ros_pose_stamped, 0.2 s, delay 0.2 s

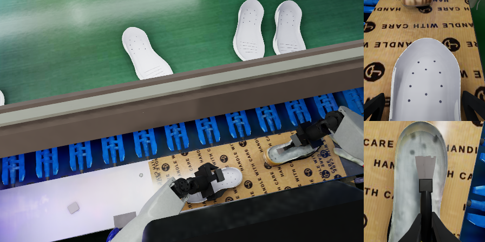R 376 -444 -301, -8 42 -90, 98 21 1, 11. L 306 -127 -347, 8 -81 -58, -99 -11 1, 89. Camera 165 56 793, 34 -7 -94, -20 -98 0
right_pose: {position: {x: 0.3764, y: -0.4442, z: -0.3011}, orientation: {x: -0.613, y: -0.759, z: -0.141, w: 0.168}}
right_gripper: {position: 0.0114}
left_pose: {position: {x: 0.3063, y: -0.1271, z: -0.3474}, orientation: {x: 0.663, y: -0.591, z: 0.340, w: 0.309}}
left_gripper: {position: 0.0891}

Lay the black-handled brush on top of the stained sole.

right_pose: {position: {x: 0.3683, y: -0.4466, z: -0.3019}, orientation: {x: -0.614, y: -0.759, z: -0.138, w: 0.168}}
right_gripper: {position: 0.0000}
left_pose: {position: {x: 0.3064, y: -0.1270, z: -0.3475}, orientation: {x: 0.663, y: -0.591, z: 0.340, w: 0.309}}
left_gripper: {position: 0.0896}
